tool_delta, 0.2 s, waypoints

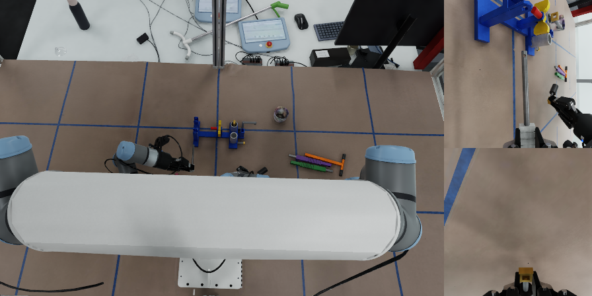R 163 1455 478, 42 83 36, -56 -7 83, 20. L -123 1397 505, 81 58 -3, 58 -82 -2, 22. Camera 1505, 1 92 40, 100 -1 0

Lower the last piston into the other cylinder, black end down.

R469553477490537521480 L500500500500500500478
